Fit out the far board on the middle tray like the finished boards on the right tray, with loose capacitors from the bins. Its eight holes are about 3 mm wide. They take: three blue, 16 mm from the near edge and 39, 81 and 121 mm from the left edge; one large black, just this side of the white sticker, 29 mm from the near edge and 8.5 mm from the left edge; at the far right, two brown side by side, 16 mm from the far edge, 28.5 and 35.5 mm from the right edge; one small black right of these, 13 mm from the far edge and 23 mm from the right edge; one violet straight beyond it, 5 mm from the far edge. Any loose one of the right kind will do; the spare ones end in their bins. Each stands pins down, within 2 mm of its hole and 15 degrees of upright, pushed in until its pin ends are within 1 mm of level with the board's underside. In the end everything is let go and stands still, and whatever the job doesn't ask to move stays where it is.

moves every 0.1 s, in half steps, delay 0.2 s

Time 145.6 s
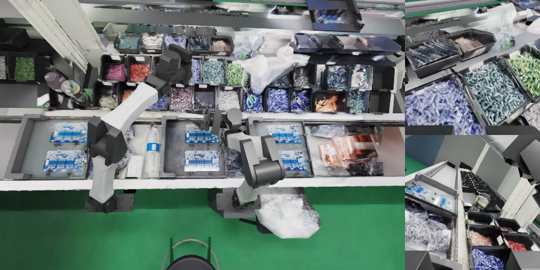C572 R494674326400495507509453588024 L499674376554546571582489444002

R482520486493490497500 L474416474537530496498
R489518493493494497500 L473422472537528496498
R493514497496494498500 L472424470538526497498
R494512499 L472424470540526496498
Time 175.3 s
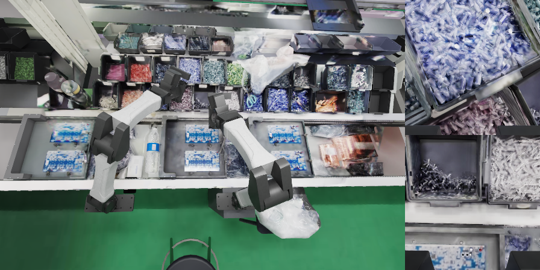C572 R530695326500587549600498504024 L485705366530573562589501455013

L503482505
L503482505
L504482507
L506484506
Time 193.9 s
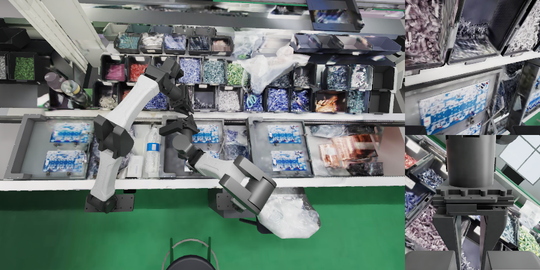C572 R501680331496511599580440510003 L500681330558581493581443512024

R507504507482500520496 L487484501
R518518522476502529496 L484478505
R529532527469504538496 L483474511507502496500
R529538524466506544496 L481474512509504495500
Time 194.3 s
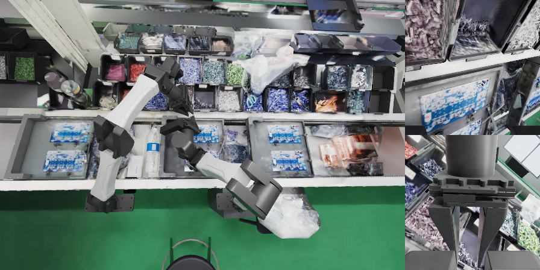C572 R504681330498520598579440514003 L499680330558581492581443513024

R522536512467508549496 L486476511511508491500
R516530507468508551496 L494472513514510489500
R513526499468512551496 L501474513519514486500
R515524493469514549496 L508474514523516484500
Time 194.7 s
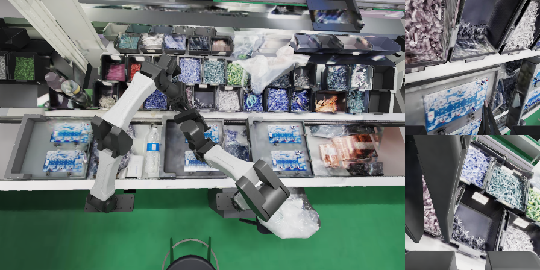C572 R515689333503540592588455517003 L497678331559581494581442510024

R513520487469516549496 L510476513524518482500
R513518483470518547496 L508476509523518484500
R511516479472520546496 L508474505523520484500
R508512479474520545496 L507474500524520485500
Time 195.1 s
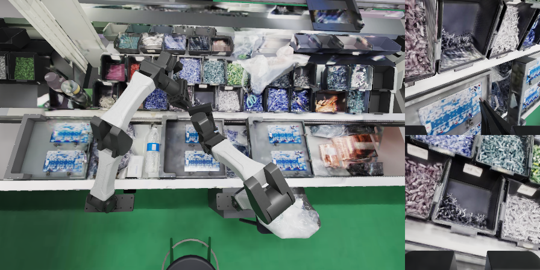C572 R522694331505558581596474513003 L499676335563577499577437498024

R501518483481516538496 L506472499526520484500
R496522490487512532496 L505472492524520485500
R493526493492506521496 L503462489526520484500
R496532493492502514496 L504448488529520482500
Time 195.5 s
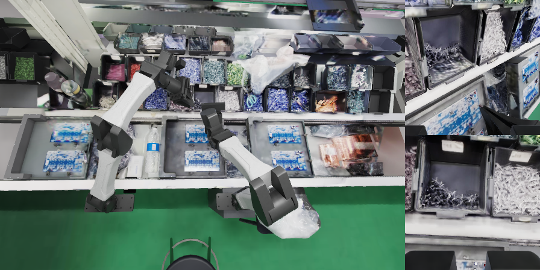C572 R527697328504569572600491503003 L500678338568573502573433484024

R499534491494500509496 L503440486531520481500
R505540485490500504496 L502438485531520481500
R507544481488498503496 L502444485530520484500
R507546481489498502496 L504450483528520485500
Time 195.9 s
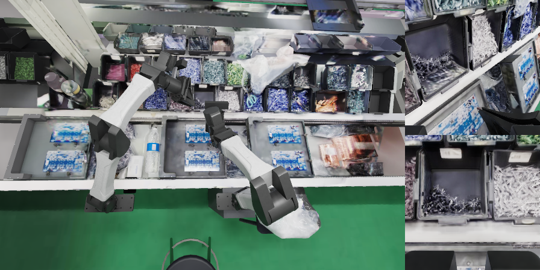C572 R527697330501568573600498501003 L502677339573568505566431470024

R506546482488498500496 L502454485528520485500
R506546480487498498496 L501454483528520485500
R506544480487498498496 L500452481531520485500
R505540481488498500496 L502450480531520485500
